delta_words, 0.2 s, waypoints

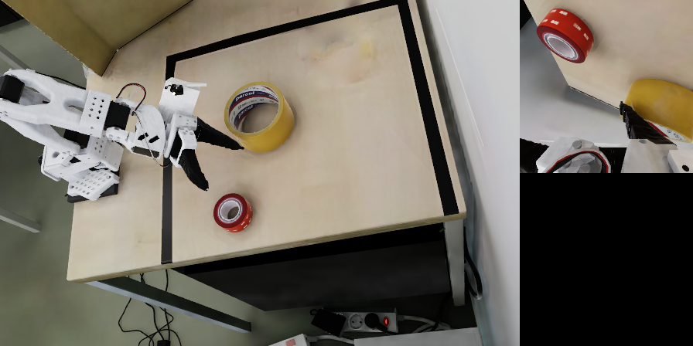R -252 570 311, 76 64 -11, -20 39 90, 98. Camera 631, -32 85 41, 94 35 0

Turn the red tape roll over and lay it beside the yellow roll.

R left 8 up 1 near 30 tipnear 6 tipleft 6 open 1
